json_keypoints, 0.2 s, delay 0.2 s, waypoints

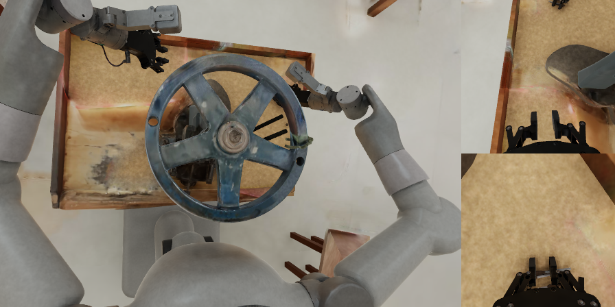R 499 -295 14, 26 44 -86, 86 -50 0, 18. L 538 87 175, 6 -65 -75, -100 -10 0, 20. Camera 273 109 868, 4 -27 -96, -1 -96 27
{"right": {"points": [467.6, -347.6, 117.4, 482.1, -285.2, 14.2, 514.9, -304.4, 14.2]}, "left": {"points": [530.6, 165.4, 265.4, 518.2, 85.1, 174.9, 558.4, 89.0, 174.9]}}

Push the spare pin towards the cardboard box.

{"right": {"points": [447.9, -366.8, 118.7, 467.8, -307.9, 14.2, 498.9, -331.5, 14.1]}, "left": {"points": [530.3, 166.0, 265.3, 517.9, 85.6, 174.7, 558.6, 89.7, 174.8]}}
